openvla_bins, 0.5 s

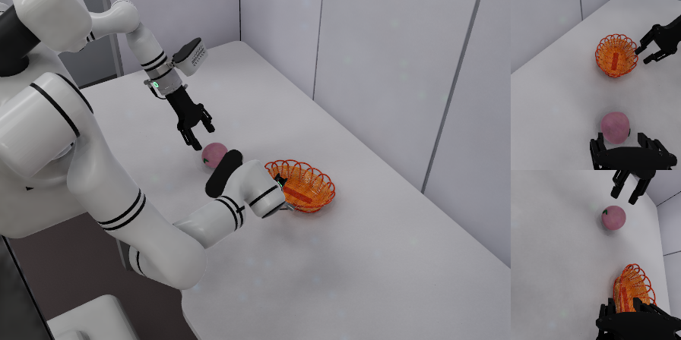R 40 53 1296, 10 5 99, 53 -85 -1, 36. L -122 -79 1403, 46 75 47, -39 65 -65, 62. Camera 1013, 0 -71 -70

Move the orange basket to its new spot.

134 133 142 128 128 128 141 128 128 128 128 128 128 255
